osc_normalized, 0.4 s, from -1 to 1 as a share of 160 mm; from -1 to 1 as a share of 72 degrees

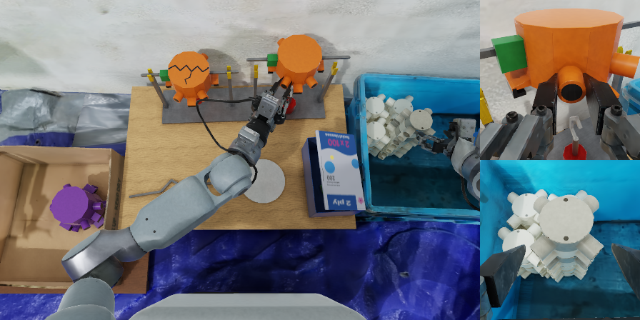R 484 -522 294, 67 0 -74, -1 -100 0, 78. L 583 -108 403, 87 -48 -12, -48 -88 -2, 23. Camera 143 1 1184, 28 1 -96, 0 -100 -2

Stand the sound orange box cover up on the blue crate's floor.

[0.000, 0.000, 0.000, 0.000, 0.000, 0.000, -0.56, -0.062, 0.051, 0.158, 0.180, -0.086, -0.092, 1.00]
